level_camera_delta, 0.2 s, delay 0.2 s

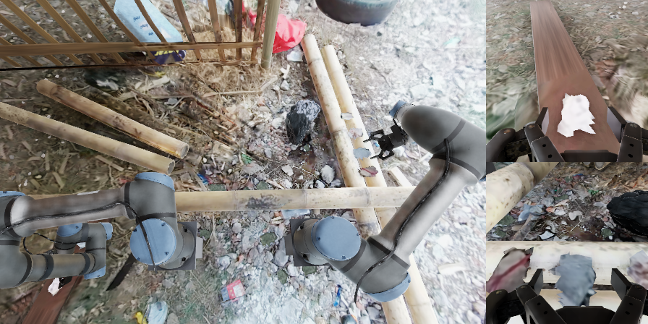R 628 1109 496, -79 59 -16, -19 1 98, 88. L -807 1156 -101, -43 57 -70, -85 1 53, 75. Camera 1272, 0 93 36, 100 0 0

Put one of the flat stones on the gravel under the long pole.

R497504501500501501500 L500500500500500500499
